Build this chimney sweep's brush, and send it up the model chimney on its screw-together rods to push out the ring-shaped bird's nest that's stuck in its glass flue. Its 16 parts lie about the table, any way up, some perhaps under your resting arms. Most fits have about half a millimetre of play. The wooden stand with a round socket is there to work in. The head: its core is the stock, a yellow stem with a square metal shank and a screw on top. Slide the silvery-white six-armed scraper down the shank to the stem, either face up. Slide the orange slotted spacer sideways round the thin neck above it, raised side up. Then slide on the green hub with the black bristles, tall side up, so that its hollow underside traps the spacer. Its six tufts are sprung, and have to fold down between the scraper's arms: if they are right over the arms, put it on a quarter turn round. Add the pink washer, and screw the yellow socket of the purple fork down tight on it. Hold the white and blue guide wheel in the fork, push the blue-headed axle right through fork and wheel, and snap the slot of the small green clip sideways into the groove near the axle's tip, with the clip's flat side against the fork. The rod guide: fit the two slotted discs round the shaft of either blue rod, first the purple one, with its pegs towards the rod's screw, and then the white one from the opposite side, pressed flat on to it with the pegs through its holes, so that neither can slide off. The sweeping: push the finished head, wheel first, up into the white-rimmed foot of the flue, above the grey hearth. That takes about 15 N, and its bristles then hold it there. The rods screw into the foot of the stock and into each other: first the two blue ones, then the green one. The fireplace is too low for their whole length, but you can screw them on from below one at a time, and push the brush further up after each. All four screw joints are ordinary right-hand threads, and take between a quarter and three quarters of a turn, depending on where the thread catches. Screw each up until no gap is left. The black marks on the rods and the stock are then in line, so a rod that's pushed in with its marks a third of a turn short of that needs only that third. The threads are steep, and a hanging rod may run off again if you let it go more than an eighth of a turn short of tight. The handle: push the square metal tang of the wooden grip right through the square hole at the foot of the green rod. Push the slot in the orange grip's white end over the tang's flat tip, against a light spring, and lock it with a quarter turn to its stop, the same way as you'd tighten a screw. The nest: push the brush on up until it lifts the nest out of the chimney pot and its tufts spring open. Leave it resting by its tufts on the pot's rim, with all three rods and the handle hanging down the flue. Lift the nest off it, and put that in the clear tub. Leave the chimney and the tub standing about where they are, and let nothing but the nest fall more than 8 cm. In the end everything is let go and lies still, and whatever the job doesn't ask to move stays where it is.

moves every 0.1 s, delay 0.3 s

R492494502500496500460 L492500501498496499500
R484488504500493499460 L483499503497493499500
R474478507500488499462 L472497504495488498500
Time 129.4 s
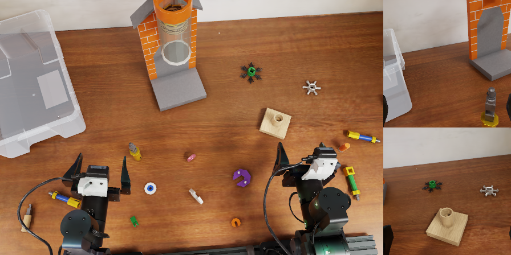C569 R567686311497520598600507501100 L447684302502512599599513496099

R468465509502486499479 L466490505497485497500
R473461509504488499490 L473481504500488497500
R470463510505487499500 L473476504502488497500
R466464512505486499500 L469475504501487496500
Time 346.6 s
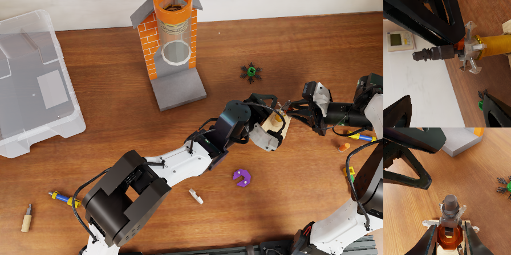C569 R564694338420552532535497594022 L551689340572533561475594478060

R495500501
R495500501499500500490
R496501500
R497501500
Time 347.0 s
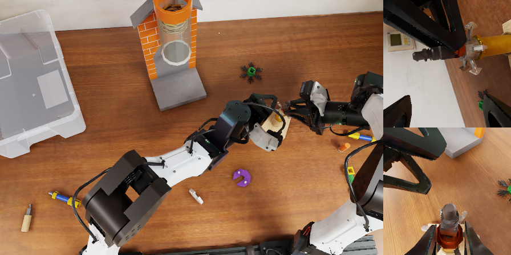C569 R563694339420552532535497594022 L551689340572533561475594478060

R497501500
R497501500
R497501500
R497501500
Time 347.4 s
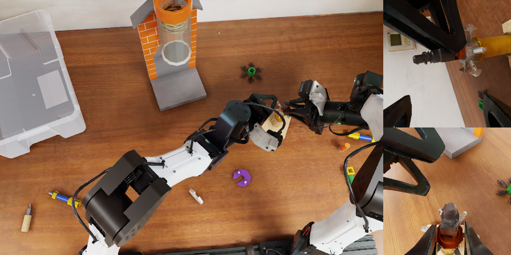C569 R563694339421552532536497593022 L551689340572533561475594478060

R497501500
R497501500
R498501500
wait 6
R498501500499496500490
R497501500499493500490
R498501502501491500490
R500502504503490499490
R501501504504496499490
R502501505504501499490
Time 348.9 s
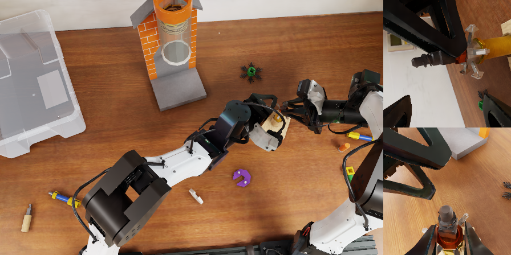C569 R561693339419553527532500595022 L551689340572533561475594478060

R502501503502505500490
R501501502500508500490
R502501501499507500490
R503501501498505500490
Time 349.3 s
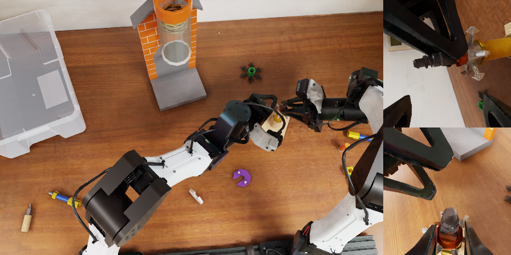C569 R561693339419552526529498596022 L551689340572533561475594478060

R504501500498503500490
R504501500
R504501500
R504501500
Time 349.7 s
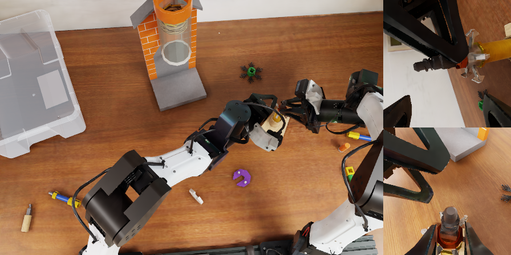C569 R560693339420552530534498594022 L551689340572533561475594478060

R504501500
R504501500
R503501500
R503501500
R503501500
R503501500
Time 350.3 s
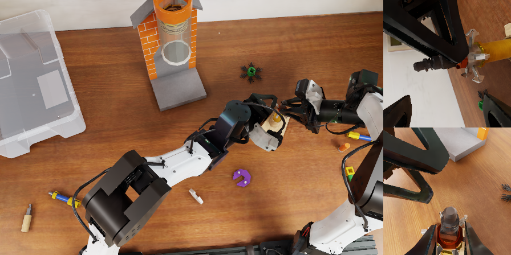C569 R560693339420552530534498594022 L551689340572533561475594478060

R503501500
R503501500500500499532
R503501500500500499532
R503501501500500499518
R503500501
